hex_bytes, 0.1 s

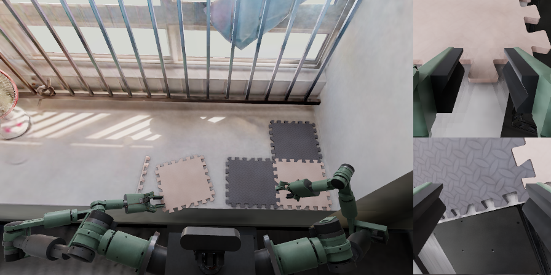R 374 1249 408, -43 89 18, 78 46 -43, 60. L -268 1352 392, 78 59 22, 27 1 -96, 33. Camera 1380, -1 86 51, 100 1 0

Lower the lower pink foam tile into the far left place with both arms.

8008008008008008003377EC7FD7FE8008008008C1
